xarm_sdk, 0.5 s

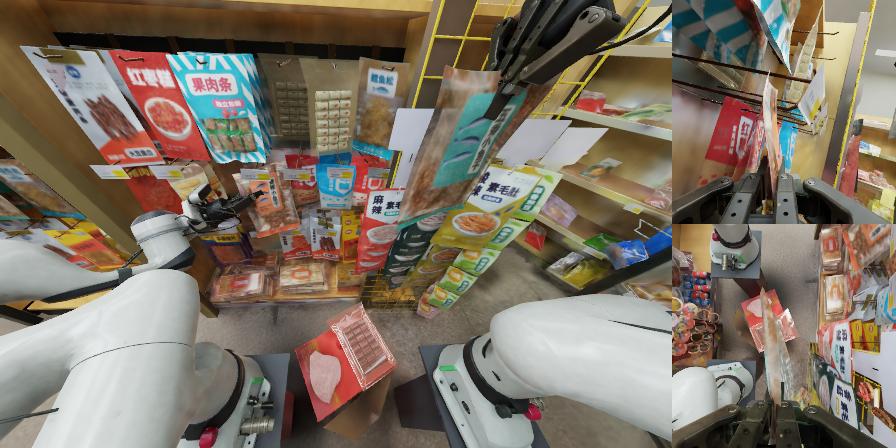R 214 -152 1162, -1 17 -99, 100 4 0, 4. L 484 291 839, 30 -91 29, -94 -22 27, 10. Camera -61 72 1217, 72 -6 -70, -5 -100 3
right.set_servo_cartesian([213.8, -151.8, 1161.8, -179.8, -9.8, 92.4])
right.set_gripper_position(40)
left.set_servo_cartesian([484.4, 291.1, 839.4, 42.7, -66.7, 63.1])
left.set_gripper_position(98)

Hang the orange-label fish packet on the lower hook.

right.set_servo_cartesian([213.7, -151.9, 1161.8, -179.8, -9.9, 92.4])
right.set_gripper_position(1)
left.set_servo_cartesian([482.2, 291.3, 838.5, 46.0, -66.1, 60.2])
left.set_gripper_position(91)
